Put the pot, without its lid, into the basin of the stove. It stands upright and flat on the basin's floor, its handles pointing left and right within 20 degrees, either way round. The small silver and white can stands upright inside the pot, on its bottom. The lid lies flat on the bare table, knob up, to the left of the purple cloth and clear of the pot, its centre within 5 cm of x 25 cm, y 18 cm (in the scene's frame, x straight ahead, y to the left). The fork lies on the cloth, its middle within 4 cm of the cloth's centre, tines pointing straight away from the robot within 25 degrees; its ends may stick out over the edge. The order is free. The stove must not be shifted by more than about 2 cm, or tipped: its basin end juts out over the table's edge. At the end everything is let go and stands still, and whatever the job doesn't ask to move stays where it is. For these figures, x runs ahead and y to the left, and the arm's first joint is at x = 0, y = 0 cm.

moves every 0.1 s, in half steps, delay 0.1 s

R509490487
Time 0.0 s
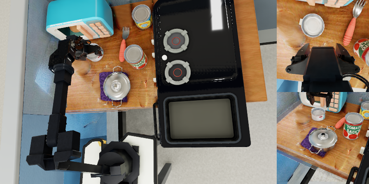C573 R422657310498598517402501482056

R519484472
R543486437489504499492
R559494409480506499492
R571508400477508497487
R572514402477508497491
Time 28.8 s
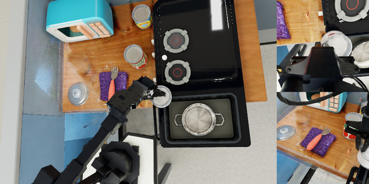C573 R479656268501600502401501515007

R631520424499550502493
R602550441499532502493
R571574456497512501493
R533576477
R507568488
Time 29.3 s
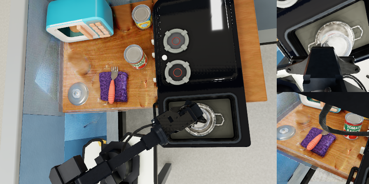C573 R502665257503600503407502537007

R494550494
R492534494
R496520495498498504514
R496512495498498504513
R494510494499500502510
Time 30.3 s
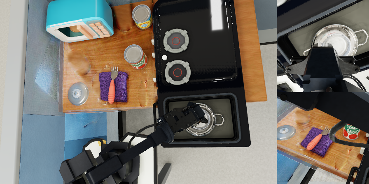C573 R502672256503600502407502537019

hold
hold
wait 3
R504476502
R506452506
R484420509500496500500
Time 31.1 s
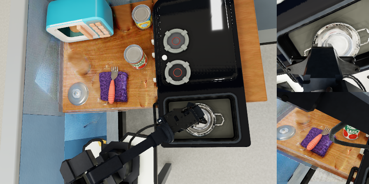C573 R501671255499600500407499536019

R463396519503494495500
R432414534504474493518
R411442548503454495518
R409466544502456496519
R419484534501466498510
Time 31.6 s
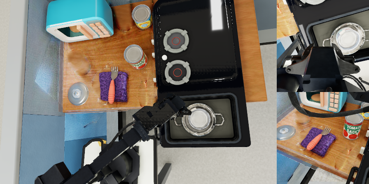C573 R486654262502600502401501516041

R440490525500476500508
R459492517500484500500
R476496508500492500500
R487496502
R493496501
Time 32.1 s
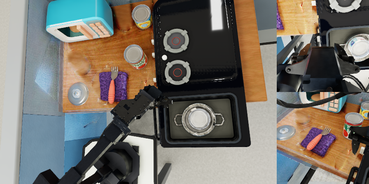C573 R478653266502600502400502504049

R495496502
R495496502
R497496501
hold
hold
hold
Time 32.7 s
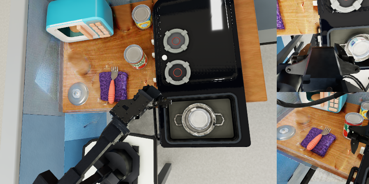C573 R477653266502600502400502503049

hold
hold
hold
hold
hold
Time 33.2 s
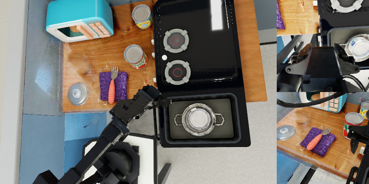C573 R477653266502600502400502503049

hold
hold
hold
hold
hold
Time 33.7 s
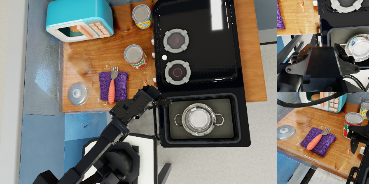C573 R477653266502600502400502503049

done
